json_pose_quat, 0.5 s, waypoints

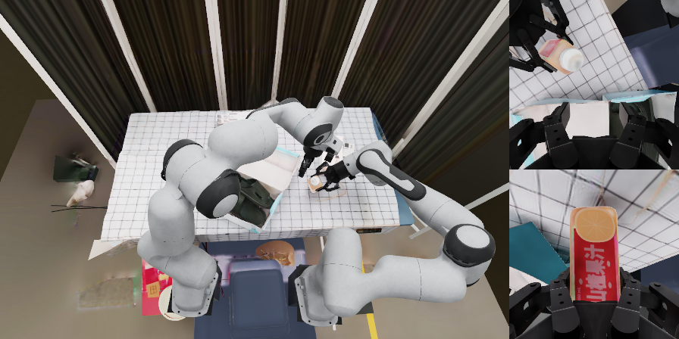R 407 -243 99, -24 75 -62, -90 -42 -15, 49. L 394 -164 243, -18 10 -98, -88 42 21, 60. Camera -158 24 1177, 50 1 -87, 6 -100 2
{"right": {"position": [0.407, -0.243, 0.099], "rotation": [0.288, -0.776, 0.456, 0.327], "gripper": 0.049}, "left": {"position": [0.394, -0.164, 0.243], "rotation": [0.050, 0.529, -0.842, -0.091], "gripper": 0.060}}

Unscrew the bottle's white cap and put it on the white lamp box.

{"right": {"position": [0.402, -0.245, 0.106], "rotation": [0.348, -0.662, 0.501, 0.436], "gripper": 0.010}, "left": {"position": [0.401, -0.217, 0.223], "rotation": [0.017, 0.500, -0.865, -0.029]}}
